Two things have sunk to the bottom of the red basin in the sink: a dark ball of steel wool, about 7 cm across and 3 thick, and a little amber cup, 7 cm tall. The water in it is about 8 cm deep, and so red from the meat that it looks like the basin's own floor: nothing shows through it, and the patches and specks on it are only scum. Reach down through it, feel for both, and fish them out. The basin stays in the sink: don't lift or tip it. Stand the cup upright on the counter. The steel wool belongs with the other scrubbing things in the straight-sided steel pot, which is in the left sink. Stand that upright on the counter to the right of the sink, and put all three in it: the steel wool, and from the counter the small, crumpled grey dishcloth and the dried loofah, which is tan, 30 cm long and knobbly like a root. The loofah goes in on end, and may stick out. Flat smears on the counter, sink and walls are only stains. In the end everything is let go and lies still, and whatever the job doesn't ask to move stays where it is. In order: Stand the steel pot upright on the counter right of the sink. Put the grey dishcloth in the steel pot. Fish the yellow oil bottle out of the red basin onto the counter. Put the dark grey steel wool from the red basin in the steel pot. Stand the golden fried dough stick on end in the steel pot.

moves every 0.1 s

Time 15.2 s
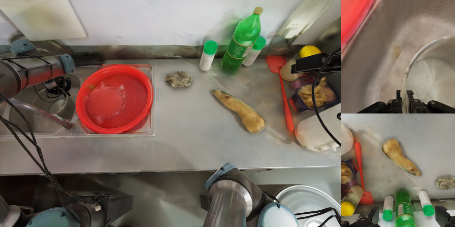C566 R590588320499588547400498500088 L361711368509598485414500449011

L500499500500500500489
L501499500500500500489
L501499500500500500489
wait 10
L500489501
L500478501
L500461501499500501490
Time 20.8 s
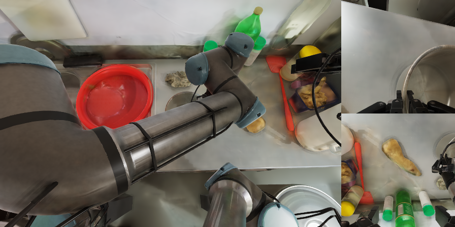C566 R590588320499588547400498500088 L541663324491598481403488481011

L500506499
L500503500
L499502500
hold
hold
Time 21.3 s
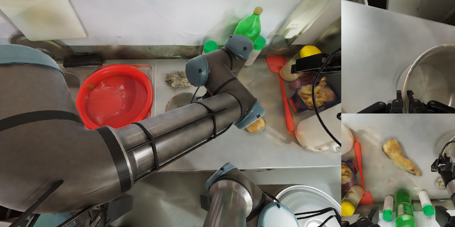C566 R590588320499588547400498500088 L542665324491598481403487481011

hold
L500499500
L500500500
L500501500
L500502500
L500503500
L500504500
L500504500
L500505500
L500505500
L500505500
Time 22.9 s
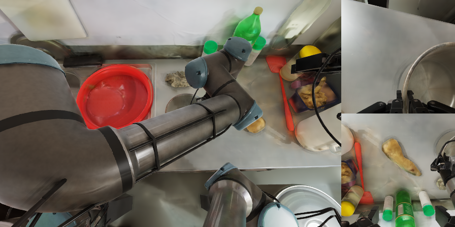C566 R590588320499588547400498500088 L542666324491598481403487481010

hold
L500498500
L500497500
L501497500
L501497501
L501498500
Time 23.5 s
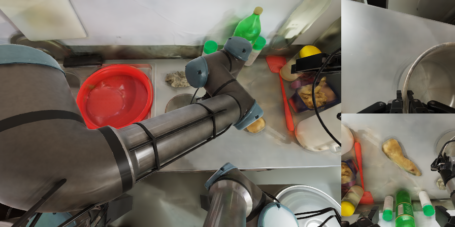C566 R590588320499588547400498500088 L541666324491598481403487481010

hold
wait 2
L501499500500500500535
L501499500500500500535
L501499500500500500535
L500500500500500500535
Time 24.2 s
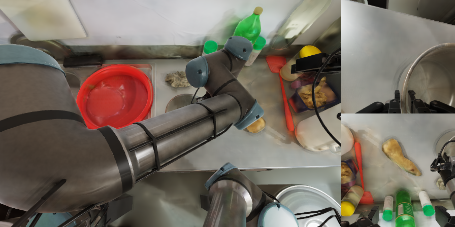C566 R590588320499588547400498500088 L542666324491598481403487481023

L500489500500500500529
L499478500500500500515
L499459500
L498443501
R493506506499504501500 L487442504
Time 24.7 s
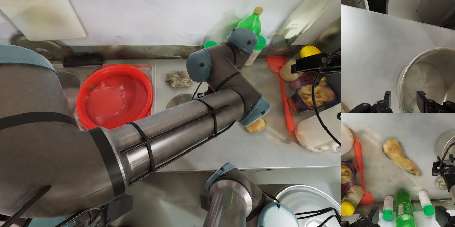C566 R590588320499588547400498500088 L542657324491598481403487481045

R485511511497508502500 L476446508
R470524523494517504500 L452463516
R457534533491524506500 L432478523
R443544544489532508500 L413490529
R433552551487538509500 L400499533
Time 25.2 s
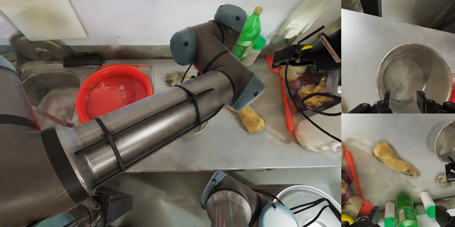C566 R581595327502591540402494519088 L527646329491598481403487481045

R425556556486541509500 L392503535
R421559559486543509500 L388506537
R419559560485544509500 L386511536501498499500
R418560561485544509500 L385516536502496498500
R418562561485544509500 L387526534504493497540
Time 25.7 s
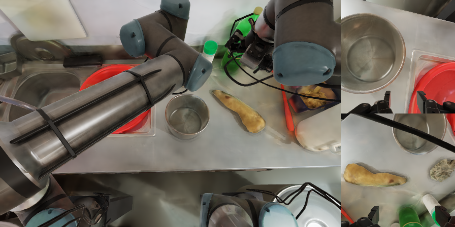C566 R558612345506597523421491560088 L494648340492598481403488480045

R418563560485544509500 L388534532506490496540
R421568558486541509500 L393544528508486495540
R423572557487538508500 L398551525509483494540
R428578554488533507500 L403560523511481493534
R432583552490528506500 L406567521511479492520
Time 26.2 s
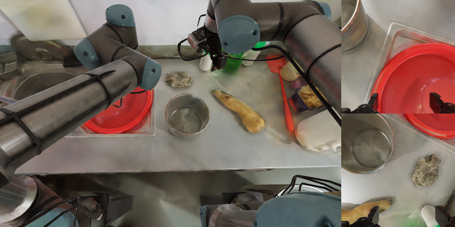C566 R535633362504600507453496588088 L463661349500599489406496465084

R440585547492522505500 L416571518511481493506
R447585542494517504500 L425574515509483493500
R457578535496512503500 L438575512507487495500
R465571529497508502500 L449575510505490496500
R474557522499504501500 L459572507503494498500
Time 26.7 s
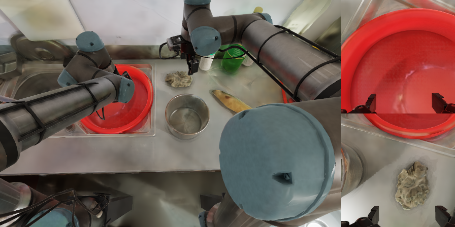C566 R520657375500600500469500595088 L442683355507600499413506450087

R481545516 L467569506502496499500
R487530511 L475558504
R492518506 L482548502
R495510504 L488533501
R497505502 L492521500
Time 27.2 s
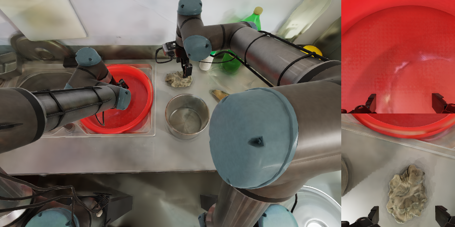C566 R516666378500600500470500595088 L436698356508600501415507448087

R498502501 L495512499
L496507499
L497505498
L498503498
L499502499
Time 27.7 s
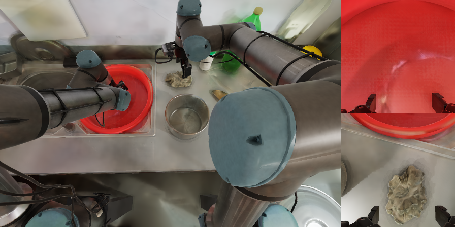C566 R516666378500600500470500595088 L435701356508600501415507448087

hold
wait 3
R500510501
R499520502
R498534503499501500500
R497546503
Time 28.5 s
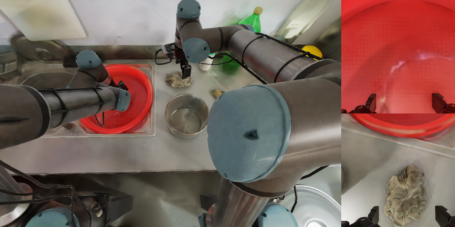C566 R516670379500600500470500595088 L434701356508600500415507448087

R498549502
R498550501
R499544500
R499537499
R500526499
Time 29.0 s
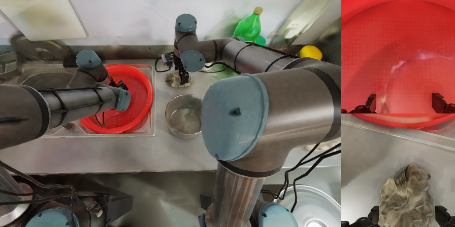C566 R515683379500600500471500596088 L434701356508600501415507448087

R500517498
R500510498
R500506498
R500504499
R500502499
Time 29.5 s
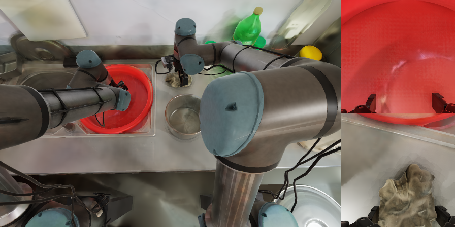C566 R515686379500600500471500596088 L435701356508600501415507448087

hold
hold
hold
R500502500
R500503500
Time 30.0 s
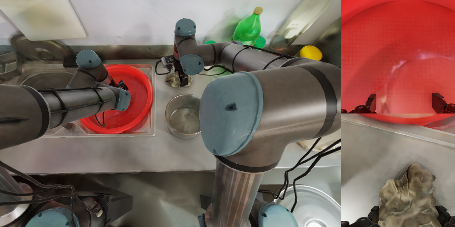C566 R515687379500600499471501596088 L435701356508600501415507448087

R500505500
R500506500
R500506500
R500506500
R500506500
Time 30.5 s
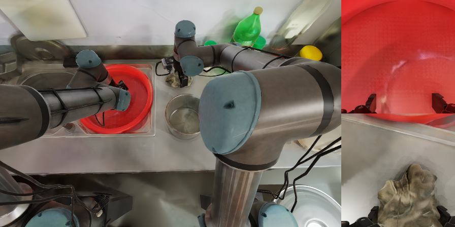C566 R515688379500600499471501596088 L435701356508600501415507448087

R500506500
R500507500
R500507500
R500507500
R500506501
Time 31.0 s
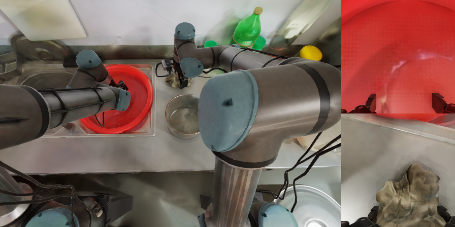C566 R515690379500600499471501596088 L435701356508600501415507448087

R500506501
R500506501
R500506500
R500507500
R500508500
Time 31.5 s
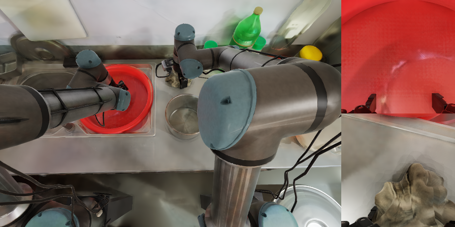C566 R515692379500600500471500596088 L435701356508600501415507448087

R500500500
hold
R500499499
R500498499
R500498499
R500495499
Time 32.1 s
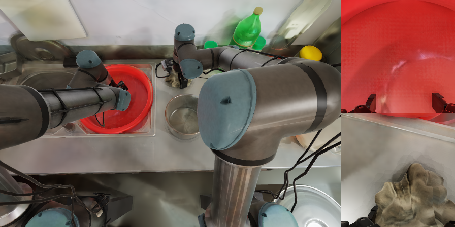C566 R515692379500600500471500596088 L435701356508600501415507448087

R500493499
R500491500500500500482
R500489501501500500483
R500489502501500500463
R500490502501500500463
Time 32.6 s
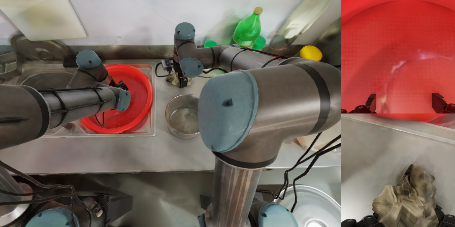C566 R515690379500600499471501596074 L435701356508600501415507448087

R500492501501500500460
R500493501501500500460
R500495501500500500460
R500496501500500500460
R501486501500500500460
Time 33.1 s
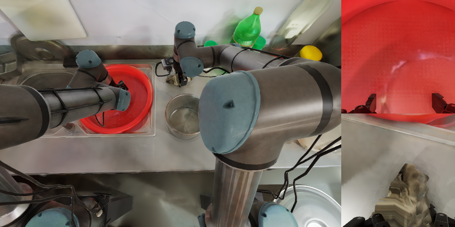C566 R515689379500600499471501596061 L435701356508600501415507448087

R500474502
R500457499
R501444495
R501425488
R501410481
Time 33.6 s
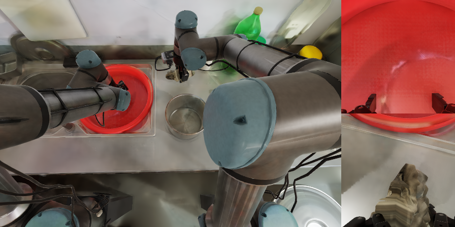C566 R515676377500600499471501596059 L435701356508600501415507448087

R502406467504497502490
R502407453508493504460
R502427432515487508460
R503447413520481511460
R503469403525478513490
